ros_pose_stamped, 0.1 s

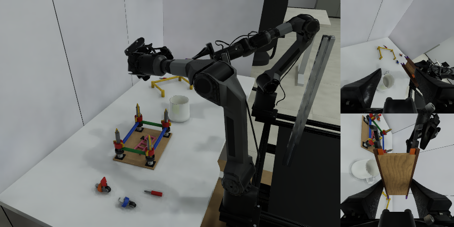R 272 -122 223, 76 58 -30, 38 -2 92, 66. L 375 30 273, 13 -92 -37, -68 -35 64, 85. Camera -31 842 643, 34 -77 -55, -91 -41 0
right_pose: {position: {x: 0.2719, y: -0.1220, z: 0.2226}, orientation: {x: 0.444, y: 0.672, z: 0.560, w: 0.192}}
right_gripper: {position: 0.0658}
left_pose: {position: {x: 0.3749, y: 0.0297, z: 0.2730}, orientation: {x: 0.781, y: -0.272, z: 0.257, w: 0.500}}
left_gripper: {position: 0.0848}

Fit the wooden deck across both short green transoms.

right_pose: {position: {x: 0.2736, y: -0.1170, z: 0.2173}, orientation: {x: 0.428, y: 0.633, z: 0.634, w: 0.123}}
right_gripper: {position: 0.0549}
left_pose: {position: {x: 0.3642, y: 0.0127, z: 0.2732}, orientation: {x: 0.778, y: -0.200, z: 0.217, w: 0.555}}
left_gripper: {position: 0.0863}
